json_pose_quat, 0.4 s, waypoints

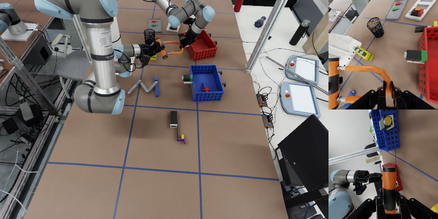R 343 -40 184, 83 50 -25, -37 14 -92, 35. L 480 40 144, -42 14 -89, 81 49 -31, 16. Camera 416 -1124 1014, -3 58 -82, 100 6 1
{"right": {"position": [0.343, -0.040, 0.184], "rotation": [0.573, -0.620, 0.492, -0.213], "gripper": 0.035}, "left": {"position": [0.480, 0.040, 0.144], "rotation": [0.223, -0.502, -0.834, 0.052], "gripper": 0.016}}

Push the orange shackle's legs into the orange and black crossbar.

{"right": {"gripper": 0.000}, "left": {"position": [0.465, 0.032, 0.148], "rotation": [0.224, -0.503, -0.834, 0.049], "gripper": 0.000}}
